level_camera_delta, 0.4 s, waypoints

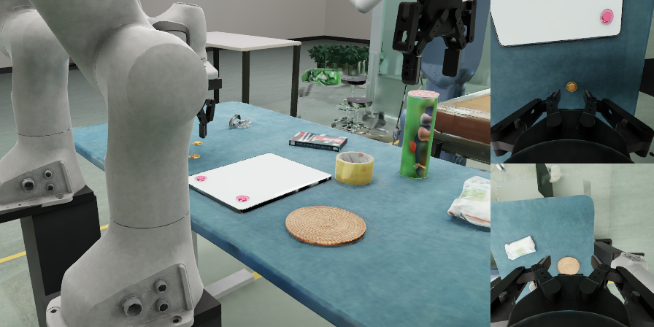R 256 120 671, 2 100 0, -81 1 -59, 85. L -140 382 1253, 0 100 0, -81 0 -59, 50. Camera 449, 0 35 94, 100 0 0

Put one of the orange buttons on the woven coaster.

R500500500 L501544500500500500499
